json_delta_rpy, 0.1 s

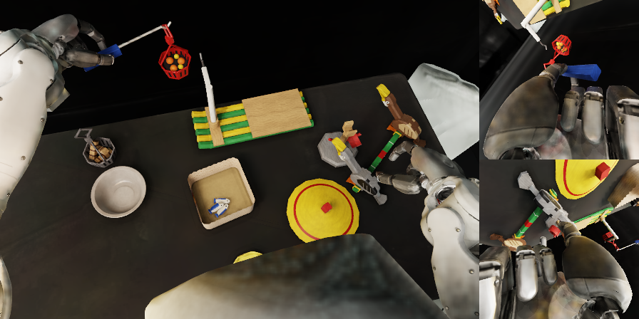R 403 -349 102, 35 23 -91, -59 81 -2, 42, tips -58 -64 202, -54 -116 202, -28 -75 100, -8 -78 94, 10 -86 82. L 699 202 265, 22 -50 -84, 91 41 0, 16, tips -44 83 193, -43 108 193, -26 77 97, -6 80 93, 13 86 84. Camera 180 34 788, 41 -8 -91, -20 -98 0

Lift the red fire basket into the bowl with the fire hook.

{"right": {"grip": 0.47}, "left": {"position": {"x": -0.5, "y": 1.4, "z": 0.6}, "grip": 0.00}}
